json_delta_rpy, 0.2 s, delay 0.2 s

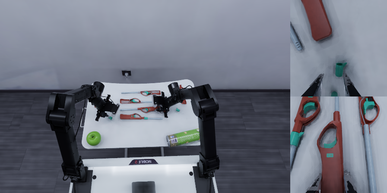R 376 -88 13, -2 72 -70, 100 3 1, 30. L 337 196 45, -11 -28 -95, -93 36 0, 26. Camera -96 -13 996, 50 -1 -87, -4 -100 -1

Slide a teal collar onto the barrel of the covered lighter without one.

{"right": {"position": {"x": 0.2, "y": 0.2, "z": -0.3}, "grip": 0.18}, "left": {"position": {"x": -1.0, "y": 2.7, "z": 0.7}, "rotation": {"roll": 0.3, "pitch": -0.1, "yaw": -0.5}, "grip": 0.31}}
